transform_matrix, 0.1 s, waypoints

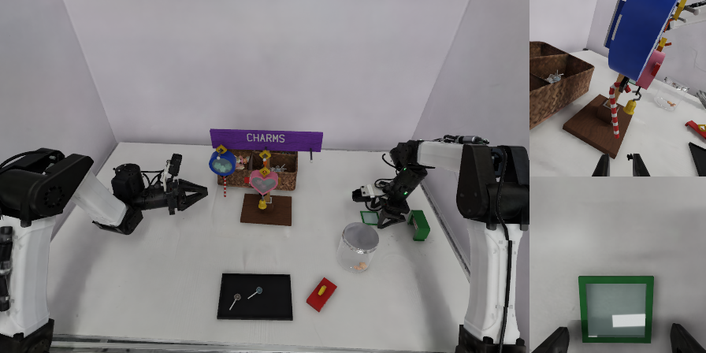R 431 -354 16, 0 26 -97, 100 -4 -2, 75. L 411 154 117, 27 -96 -4, -90 -27 34, 16. Camera -163 -11 691, 75 0 -67, 2 -100 2
right matrix: 0.046 0.999 -0.004 0.431 0.966 -0.043 0.256 -0.354 0.256 -0.016 -0.967 0.016; gripper: 0.075
left matrix: 0.338 -0.903 0.267 0.411 0.051 -0.265 -0.963 0.154 0.940 0.339 -0.043 0.117; gripper: 0.016

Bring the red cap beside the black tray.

right matrix: 0.042 0.999 -0.002 0.429 0.965 -0.040 0.258 -0.350 0.257 -0.013 -0.966 0.014
left matrix: 0.338 -0.902 0.269 0.411 0.053 -0.268 -0.962 0.154 0.940 0.340 -0.043 0.117; gripper: 0.017
